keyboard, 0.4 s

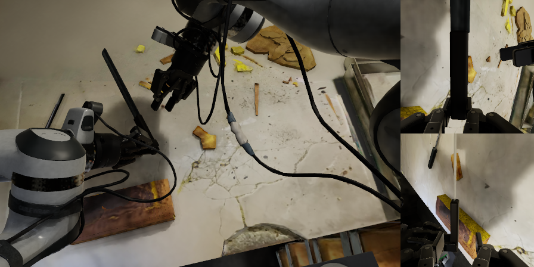R -99 580 356, -51 67 -53, 58 73 36, 49. L -127 617 258, 61 71 35, 61 -70 37, 25. Camera 772, 0 90 43, 100 0 0

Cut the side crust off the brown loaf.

R> a5 f1 s1 L> d5 s1 e1 x24
